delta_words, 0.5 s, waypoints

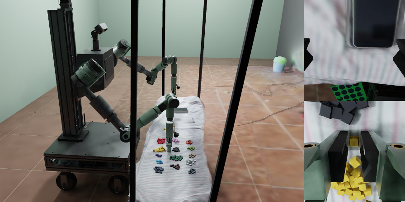R 107 846 1460, 1 100 0, -10 0 -99, 13. L 179 761 2146, 1 100 0, -2 0 -100, 75. Camera 859, 0 34 94, 100 0 0

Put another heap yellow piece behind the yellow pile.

R left 4 up 31 away 14 tipaway 0 open 1 L right 0 open 1
